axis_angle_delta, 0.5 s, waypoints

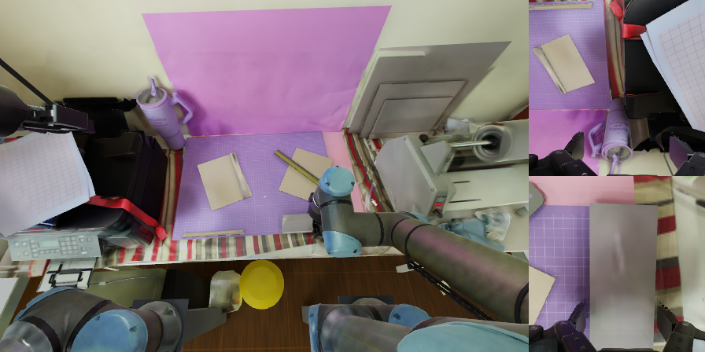R 309 -177 14, 0 0 -100, -100 -4 0, 74. L 371 372 445, 50 0 -86, -1 100 0, 87. Camera 66 -7 779, 49 0 -87, -2 -100 0

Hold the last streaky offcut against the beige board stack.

right position: -0.1 0.0 3.2; gripper: 7.5
